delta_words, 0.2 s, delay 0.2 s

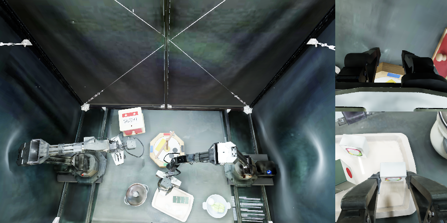R -18 1221 68, -36 60 -72, -90 -2 44, 37. L -249 1089 265, 19 98 6, -29 0 96, 35. Camera 1247, 1 90 44, 100 -1 0

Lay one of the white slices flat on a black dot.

R right 4 up 17 near 3 tipaway 0 close 9 L left 3 down 8 near 1 tipnear 1 tipleft 2 close 1
